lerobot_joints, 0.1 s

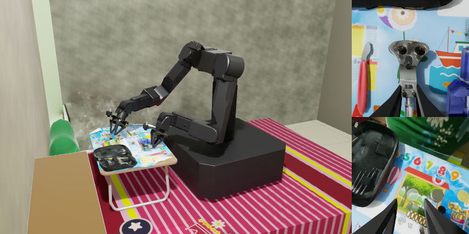R joints -32 24 42 -82 -37 -14 58, 651 -156 73, 55 19 -81, 33 -94 1, 40. L joints 15 -5 -58 94 3 55 -78, 470 8 24, 45 -1 -89, -4 -100 -1, 19. Torso joints 300. Base. Camera 1065 1549 796, -41 -85 -34, -90 43 0
{"right_j1.pos": -32.0, "right_j2.pos": 24.3, "right_j3.pos": 42.2, "right_j4.pos": -82.1, "right_j5.pos": -36.9, "right_j6.pos": -14.3, "right_j7.pos": 57.7, "right_grip.pos": 40, "left_j1.pos": 14.7, "left_j2.pos": -4.9, "left_j3.pos": -57.5, "left_j4.pos": 94.0, "left_j5.pos": 2.6, "left_j6.pos": 55.3, "left_j7.pos": -78.0, "left_grip.pos": 19, "t1.pos": 300.0, "forward.pos": 0.0, "left.pos": 0.0, "turn_left.pos": 0.0}

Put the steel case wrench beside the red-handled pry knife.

{"right_j1.pos": -32.0, "right_j2.pos": 24.3, "right_j3.pos": 42.2, "right_j4.pos": -82.1, "right_j5.pos": -37.1, "right_j6.pos": -14.0, "right_j7.pos": 57.7, "right_grip.pos": 40, "left_j1.pos": 14.6, "left_j2.pos": -4.9, "left_j3.pos": -57.5, "left_j4.pos": 93.5, "left_j5.pos": 3.0, "left_j6.pos": 55.3, "left_j7.pos": -77.4, "left_grip.pos": 0, "t1.pos": 300.0, "forward.pos": 0.0, "left.pos": 0.0, "turn_left.pos": 0.0}
